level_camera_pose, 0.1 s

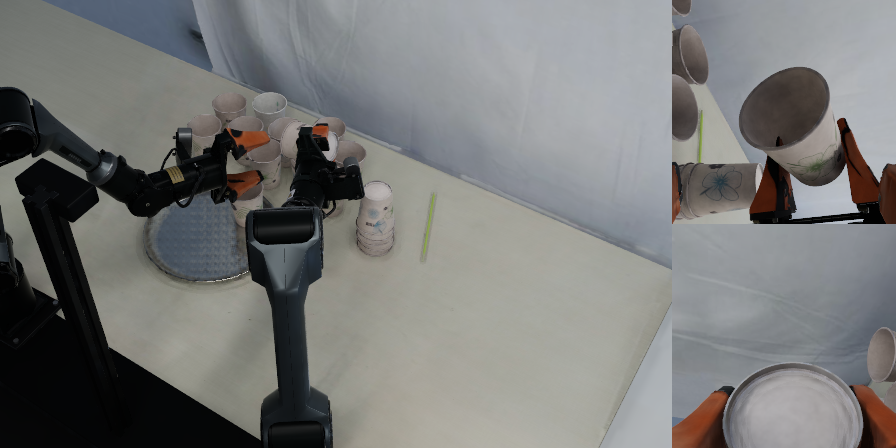R -18 1003 1148, 21 4 98, 18 98 -8, 55. L -136 1013 1122, 86 8 50, 16 -98 -12, 96. Camera 1215, 0 72 69, 100 0 0
R496751537521504598518598492055 L466753531586508550516402488096

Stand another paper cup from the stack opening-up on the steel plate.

R494752537523501597503600499048 L468752531585502552503400498096
